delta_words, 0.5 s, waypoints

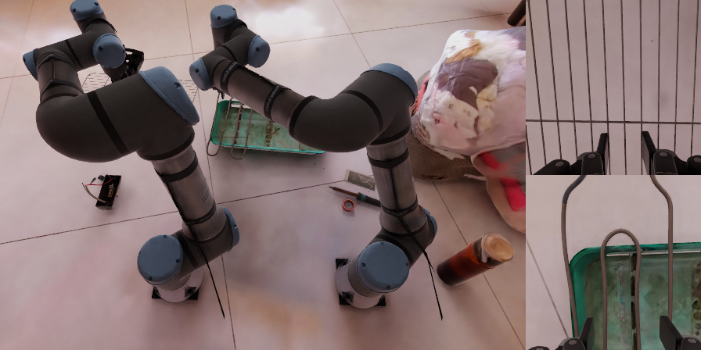R -102 824 790, 0 100 0, 99 0 -13, 61. L -453 793 764, 0 100 0, -9 0 -100, 32. Camera 985, 1 87 49, 100 -1 0

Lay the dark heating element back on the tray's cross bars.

R left 1 down 91 close 1 L right 0 close 32
